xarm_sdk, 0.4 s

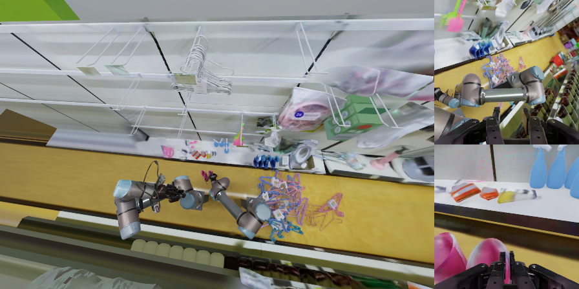R 337 211 149, 76 31 -57, 33 -94 -8, 8. L 53 253 1131, 0 -71 -71, -51 -61 61, 36. Camera 81 2 1898, 37 10 -92, 11 -99 -6
right.set_servo_cartesian([336.9, 211.1, 149.4, -172.4, -55.0, 12.8])
right.set_gripper_position(75)
left.set_servo_cartesian([52.7, 252.5, 1131.5, 139.5, -21.2, -22.8])
left.set_gripper_position(353)

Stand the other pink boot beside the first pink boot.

right.set_servo_cartesian([335.3, 209.7, 147.6, -172.7, -54.8, 13.0])
right.set_gripper_position(42)
left.set_servo_cartesian([52.8, 252.4, 1131.5, 139.5, -21.2, -22.8])
left.set_gripper_position(357)
